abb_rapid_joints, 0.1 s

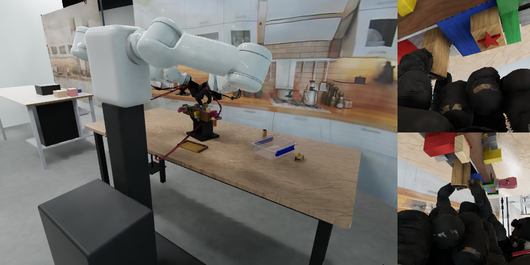R joints -47 -16 23 -122 -26 -2 2, 399 -86 261, -8 61 -79, -88 -41 -23, 68, tips -30 -111 196, -30 -195 196, 6 -121 124, 17 -127 123, 27 -118 106. L joints 24 -55 -5 -100 19 27 -25, 485 -42 207, -7 -46 -89, 97 -26 5, 24, tips -3 119 195, -11 157 199, 3 115 136, 20 117 137, 34 114 113. Camera -528 -766 485, 75 57 -34, 60 -80 0
T_ROB_R: MoveAbsJ [-47.3,-16.5,22.9,-122.2,-25.9,-1.8,2.2], vmax, fine, tool0;
T_ROB_R: g_MoveTo 68.1;
T_ROB_R: Set_thumb [-30.1,-110.6,196.1];
T_ROB_R: Set_index [-29.9,-194.7,195.7];
T_ROB_R: Set_middle [5.7,-121.1,123.5];
T_ROB_R: Set_ring [17.4,-126.6,123.3];
T_ROB_R: Set_little [27.3,-118.4,105.6];
T_ROB_L: MoveAbsJ [23.8,-54.6,-4.7,-99.9,19.2,27.1,-25.5], vmax, fine, tool0;
T_ROB_L: g_MoveTo 23.9;
T_ROB_L: Set_thumb [-3.2,118.9,195.4];
T_ROB_L: Set_index [-10.7,156.7,199.3];
T_ROB_L: Set_middle [3.2,114.8,136.2];
T_ROB_L: Set_ring [20.3,117.0,137.0];
T_ROB_L: Set_little [33.5,113.8,112.8];

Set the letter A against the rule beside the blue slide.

T_ROB_R: g_MoveTo 69.5;
T_ROB_R: Set_thumb [-29.9,-110.7,196.1];
T_ROB_R: Set_index [-29.7,-194.5,195.7];
T_ROB_R: Set_middle [5.6,-121.1,123.4];
T_ROB_L: MoveAbsJ [24.5,-53.9,-4.6,-100.0,19.0,26.0,-24.8], vmax, fine, tool0;
T_ROB_L: g_MoveTo 0.0;
T_ROB_L: Set_thumb [-3.7,118.8,195.5];
T_ROB_L: Set_index [-11.0,157.2,199.5];
T_ROB_L: Set_middle [3.1,114.8,136.0];
T_ROB_L: Set_little [33.5,113.8,112.6];
